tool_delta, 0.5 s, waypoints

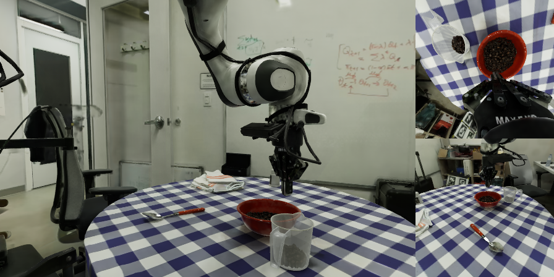R 202 185 625, 2 100 2, -35 -1 94, 4. Camera 294, 0 8 100, 100 0 0

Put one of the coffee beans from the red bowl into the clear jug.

R576382509502503528496
